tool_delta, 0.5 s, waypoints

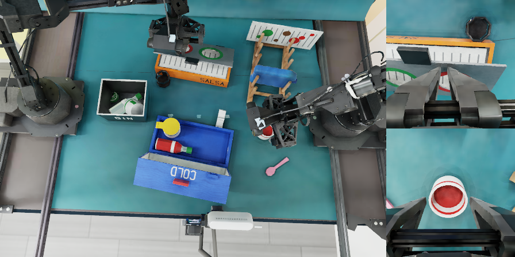R 243 792 217, -15 99 -3, -16 0 99, 64. L -30 716 438, 8 97 -22, -98 12 18, 8. Camera 836, 1 96 26, 100 -1 0

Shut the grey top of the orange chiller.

R502499509500502500501 L508509551496494499501
